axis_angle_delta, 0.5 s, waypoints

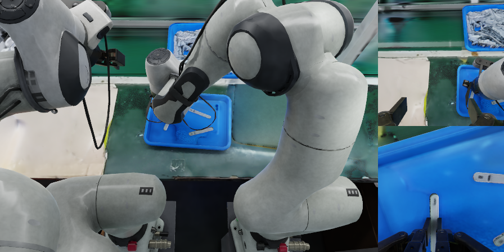R 396 110 16, 0 -2 -100, -32 -95 2, 12. L 344 258 385, 46 1 -89, 0 -100 -1, 88. Camera -119 16 923, 47 1 -88, 1 -100 -1

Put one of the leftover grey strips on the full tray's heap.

right position: 4.7 -2.6 6.8; rotation: 0.21 0.01 -0.98 4.1; gripper: 0.0
